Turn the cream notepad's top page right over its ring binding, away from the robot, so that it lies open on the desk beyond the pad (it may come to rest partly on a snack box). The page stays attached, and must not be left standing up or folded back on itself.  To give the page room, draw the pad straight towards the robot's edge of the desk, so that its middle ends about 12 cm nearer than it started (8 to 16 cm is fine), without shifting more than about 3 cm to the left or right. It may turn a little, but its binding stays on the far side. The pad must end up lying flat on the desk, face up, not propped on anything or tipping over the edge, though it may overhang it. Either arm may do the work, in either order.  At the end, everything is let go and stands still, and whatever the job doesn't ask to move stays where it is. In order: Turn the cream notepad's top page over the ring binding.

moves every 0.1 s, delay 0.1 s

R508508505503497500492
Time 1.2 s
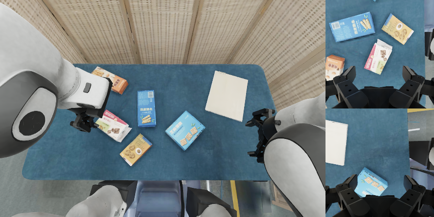C570 R574615262499600498484498401085e556527147 L451610284499600503484503401085e433528164

R516516511505494501492
R525527516508490501481
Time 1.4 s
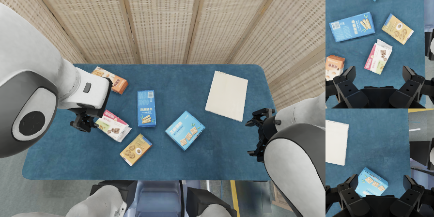C570 R574615263498600500485500401080e556527147 L451610284499600503484503401085e433528164

R532536517508488501487
R533539516508488501490
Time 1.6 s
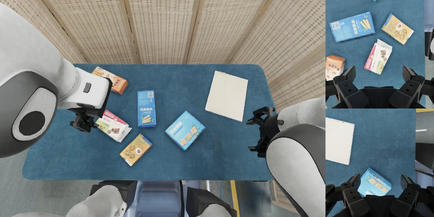C570 R577618266498600505489504401069e557526148 L451610284499600503484503401085e433528164

R533541516508488501486
R532540516508487500487
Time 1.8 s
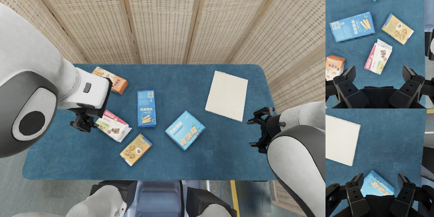C570 R583624269496599510496510401061e559525152 L451610284499600503484503401085e433528164

R531539515508488500490
R530540516508487500487
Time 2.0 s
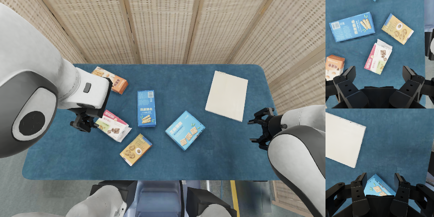C570 R587628271495599514500514401051e561523155 L451610284499600503484503401085e433528164

R528541517508487500488
R525540517508488501491
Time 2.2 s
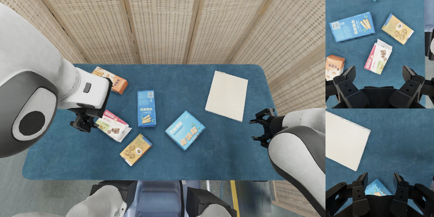C570 R592633274495598518506518402043e563522160 L451610284499600503484503401085e433528164

R524541517508488502491
R525542518508488502492
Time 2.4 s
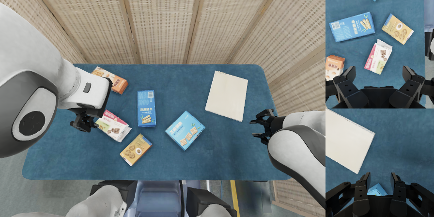C570 R596638276493597522511523403037e566521165 L451610284499600503484503401085e433528164

R525542517508489501494
R527542518507489500500
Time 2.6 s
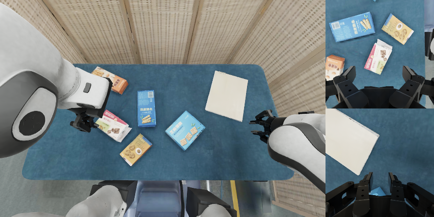C570 R600644279489595528517529406030e571520173 L451610284499600503484503401085e433528164

R529542520507489499500
R530540521507489498500
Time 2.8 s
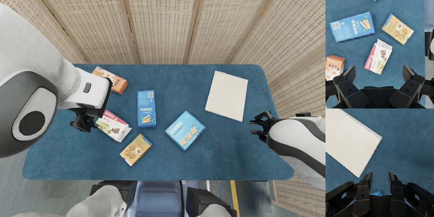C570 R603650281485594532521534408030e573520181 L451610284499600503484503401085e433528164

R532540521506489497500
R531538519505489495500
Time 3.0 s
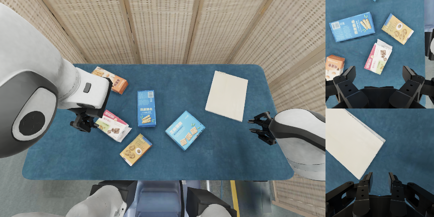C570 R605654283483592535523538410030e574520187 L451610284499600503484503401085e433528164

R529534518504490495500
R524530516503491496500
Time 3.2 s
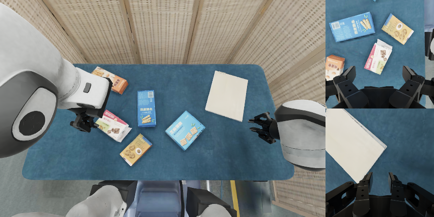C570 R610660286483591538529541414030e571522199 L451610284499600503484503401085e433528164

R519523513502493498500
R516520510502494499500
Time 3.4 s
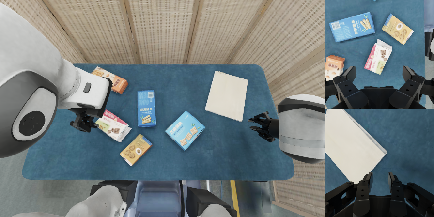C570 R612663288483591539532542415030e569524207 L451610284499600503484503401085e433528164

R513517508502495499500
R511515507502496500500
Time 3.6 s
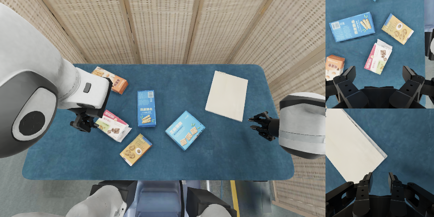C570 R614665289483590539534543416030e568525211 L451610284499600503484503401085e433528164

R509514506502496500500
R508513506502497500500
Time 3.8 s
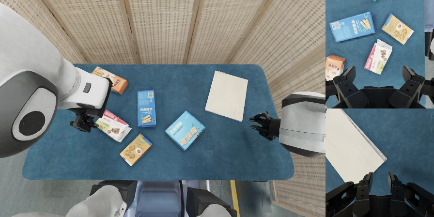C570 R615667289482590540536544417030e567526214 L451610284499600503484503401085e433528164

R507513505502497500500
R507513505501497500500
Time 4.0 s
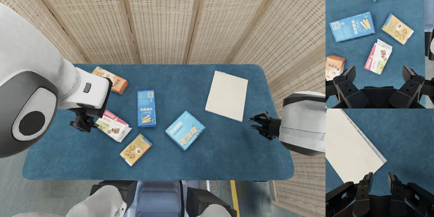C570 R616668290482590540537544418030e567527216 L451610284499600503484503401085e433528164

R505511504501497501500
R504509504
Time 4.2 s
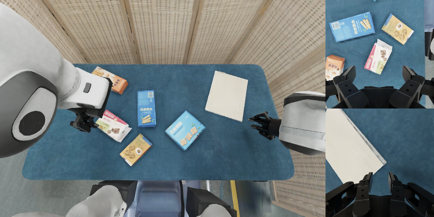C570 R617669290481590540537544419030e567528218 L451610284499600503484503401085e433528164

R503507503
R502505503
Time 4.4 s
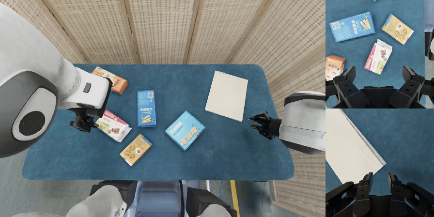C570 R617669290481590540538545419030e567529219 L451610284499600503484503401085e433528164

R501504502
R501504502
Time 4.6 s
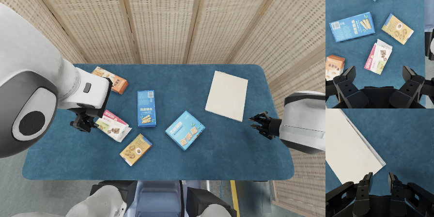C570 R618670291481590540538545419030e567529219 L451610284499600503484503401085e433528164

R501504501
R501503500
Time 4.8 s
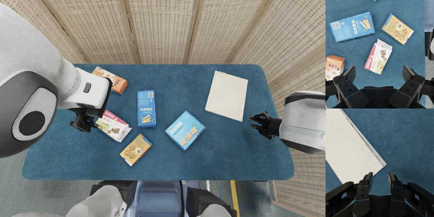C570 R618670291480589541538545419030e567529220 L451610284499600503484503401085e433528164

hold
hold
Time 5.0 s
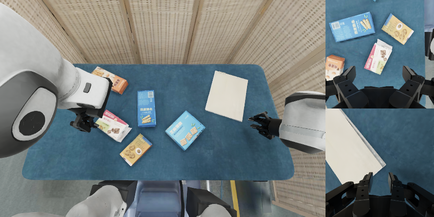C570 R618671291480589541538545419030e567530221 L451610284499600503484503401085e433528164

hold
hold
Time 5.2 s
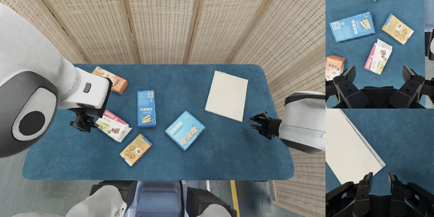C570 R618671291480589541538545419030e567530221 L451610284499600503484503401085e433528164

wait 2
R499506503
R499512506
R499521509
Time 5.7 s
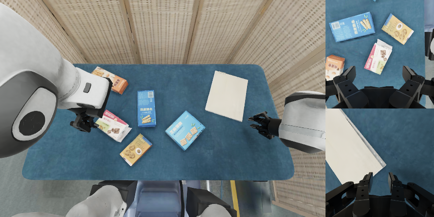C570 R617671292480589541538546420030e567530222 L451610284499600503484503401085e433528164

R501529511
R502530510
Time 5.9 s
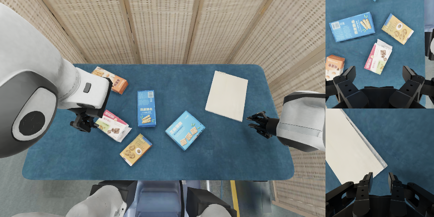C570 R617673293480588542538547420030e567532224 L451610284499600503484503401085e433528164

R503528510
R503524508
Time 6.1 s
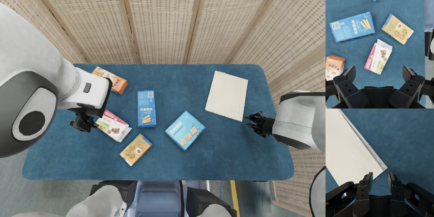C570 R616679294480589541538546420030e566535229 L451610284499600503484503401085e433528164

R502520507
R501515507
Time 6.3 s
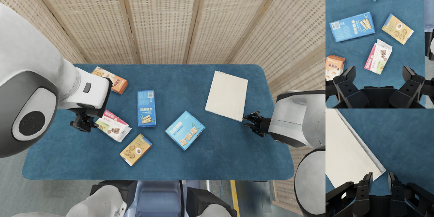C570 R616682295480589541538546420030e566537232 L451610284499600503484503401085e433528164

R500510508
R499506509
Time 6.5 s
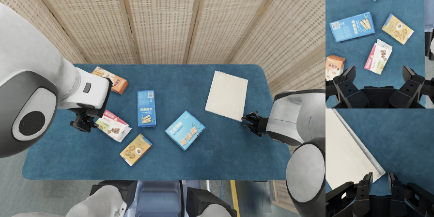C570 R616684296480589541538546419030e566539234 L451610284499600503484503401085e433528164

R498503510
R497501511
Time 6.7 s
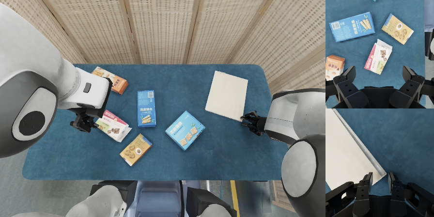C570 R616684298480589541538546420030e566539235 L451610284499600503484503401085e433528164

R497501512
R497500511
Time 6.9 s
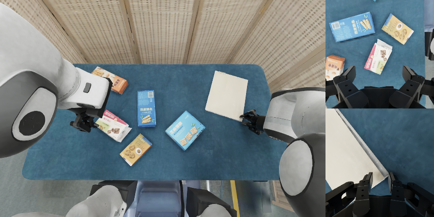C570 R615684299479589541539546420030e565540235 L451610284499600503484503401085e433528164

R497500510
R497498509
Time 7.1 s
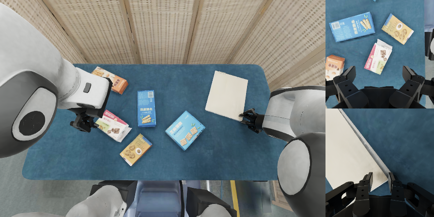C570 R614684300479589541540546421030e565540235 L451610284499600503484503401085e433528164

R497495508
R498491509
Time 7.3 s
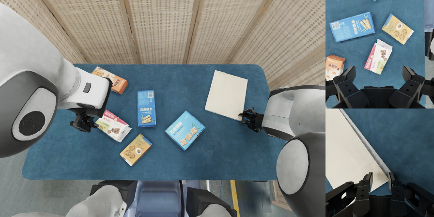C570 R614684302479588542539547421030e565540236 L451610284499600503484503401085e433528164

R498488509500502500500
R499484511502503505500
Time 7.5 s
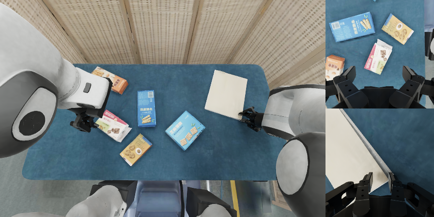C570 R614683303479588542539547421030e565540236 L451610284499600503484503401085e433528164

R499481512504505511500
R500477514506506516500
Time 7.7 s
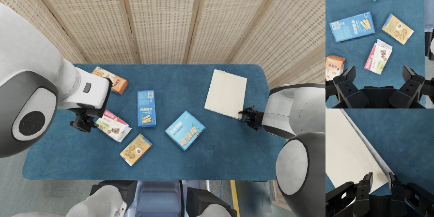C570 R613682305477587544537550421030e566540236 L451610284499600503484503401085e433528164

R502475514506507519500
R504476513506507520494
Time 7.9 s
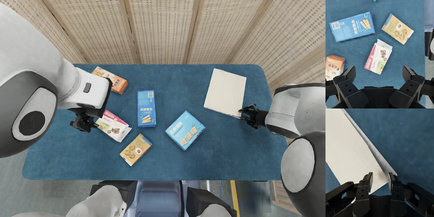C570 R613680307470583548530556422030e568540235 L451610284499600503484503401085e433528164

R504477512504507519494
R501481508503507519484
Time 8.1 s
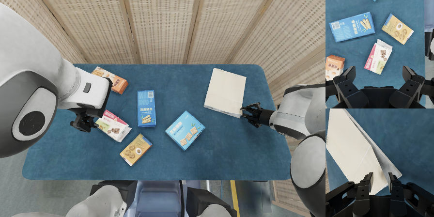C570 R614678309466579551523560424026e570540235 L451610284499600503484503401085e433528164

R498486505501507518489
R496490503501506518479
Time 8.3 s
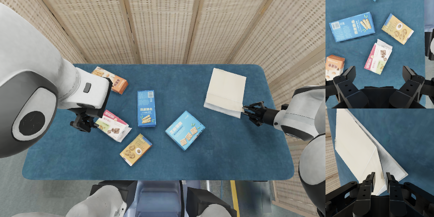C570 R615675310460573555515564425017e573540234 L451610284499600503484503401085e433528164

R495493502500506518487
R496497501499505513488
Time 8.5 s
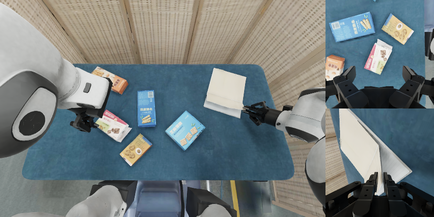C570 R614672310454567558506567426004e576540234 L451610284499600503484503401085e433528164

R498500501498503508500
R497501501498502505500
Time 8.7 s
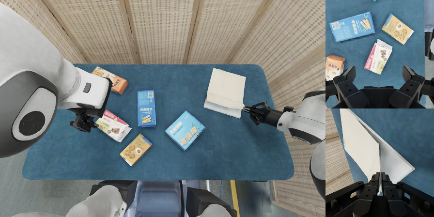C570 R615672310453565559502568427004e577541234 L451610284499600503484503401085e433528164

R496501501497501503500
R496501501498501503496
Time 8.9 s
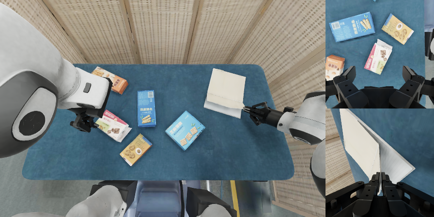C570 R615672310452565559501568427004e577541234 L451610284499600503484503401085e433528164

R496501501498501502496
R497501500
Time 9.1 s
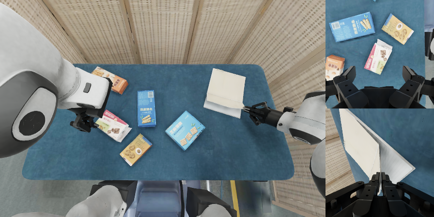C570 R614672311452565559500568426004e577541234 L451610284499600503484503401085e433528164

hold
hold
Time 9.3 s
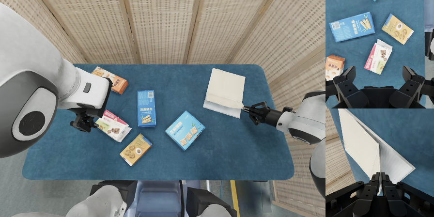C570 R614672311452564559499567426004e577541235 L451610284499600503484503401085e433528164

hold
hold
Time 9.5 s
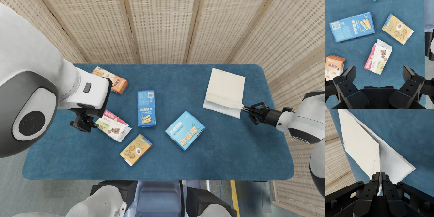C570 R614672311452564559498567426004e577541235 L451610284499600503484503401085e433528164

R501496501494499500496
R501491502490498501496
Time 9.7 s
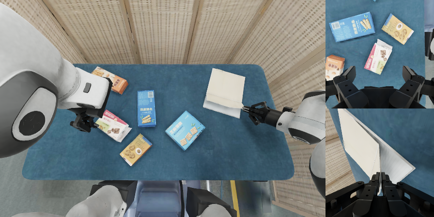C570 R614672311451565559498567425004e577541235 L451610284499600503484503401085e433528164

R503484504483496501496
R504478505478495501496
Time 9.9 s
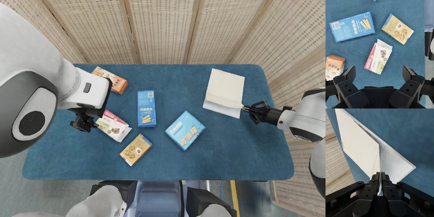C570 R614671311449568553498561420004e577541235 L451610284499600503484503401085e433528164

R506473502475495501496
R507471499474495501496
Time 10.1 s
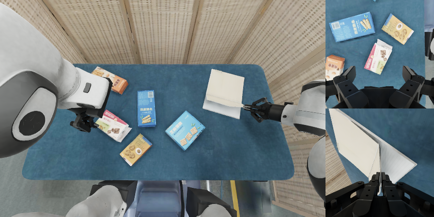C570 R614669312447572545500553415004e576541235 L451610284499600503484503401085e433528164

R508473489478496501496
R509476479481497501496
